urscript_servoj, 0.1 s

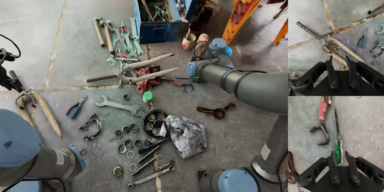R joints -80 -120 -102 -48 90 -72, 620 -416 -15, 1 0 -100, 99 -17 1, 44. L joints -51 -87 -111 -72 90 54, 427 570 181, -1 0 -100, -26 -97 1, 48. Camera 12 -6 880, 47 -4 -88, -2 -100 4
servoj([-1.4013, -2.0962, -1.7768, -0.8401, 1.5731, -1.2484]) # right
rq_move(128) # right
servoj([-0.8822, -1.5101, -1.9398, -1.2643, 1.5746, 0.9389]) # left
rq_move(114) # left

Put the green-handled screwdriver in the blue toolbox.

servoj([-1.4012, -2.1021, -1.7788, -0.8329, 1.5729, -1.2480]) # right
rq_move(126) # right
rq_move(115) # left
